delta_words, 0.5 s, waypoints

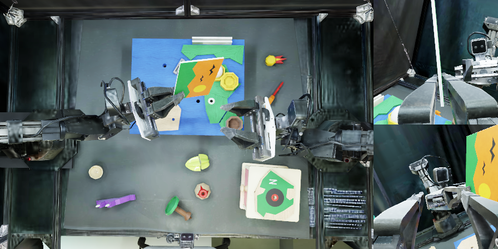R 72 557 43, -87 -44 21, 2 40 92, 46. L -30 584 105, 89 -26 36, 29 -29 -91, 3. Camera 861, -2 100 5, 100 2 0

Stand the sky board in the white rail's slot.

R left 1 up 4 away 1 tipleft 1 close 1 L left 11 up 13 near 45 tipnear 3 cw 8 tipright 10 close 3
